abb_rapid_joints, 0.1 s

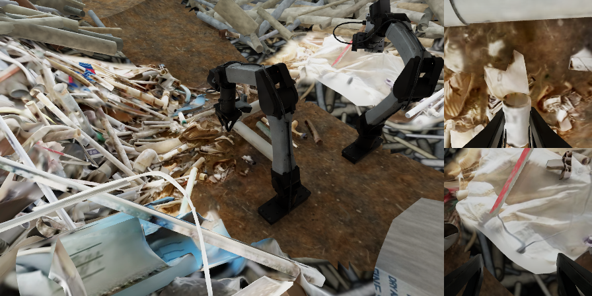R joints -33 62 75 -59 8 8, 228 -409 306, 50 -50 -71, -71 -71 0, 71. L joints -4 109 88 -69 0 89, 355 204 112, 1 0 -100, -100 5 -1, 23. Camera -353 774 859, 57 -44 -69, -61 -79 0
T_ROB_R: MoveAbsJ [-33.3,62.4,75.0,-58.8,8.1,8.2], vmax, fine, tool0;
T_ROB_R: g_MoveTo 71.3;
T_ROB_L: MoveAbsJ [-4.0,108.5,88.0,-69.1,-0.2,88.5], vmax, fine, tool0;
T_ROB_L: g_MoveTo 23.3;

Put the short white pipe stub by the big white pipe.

T_ROB_R: g_MoveTo 72.4;
T_ROB_L: MoveAbsJ [-16.5,109.4,90.7,-71.7,-0.5,72.7], vmax, fine, tool0;
T_ROB_L: g_MoveTo 0.0;
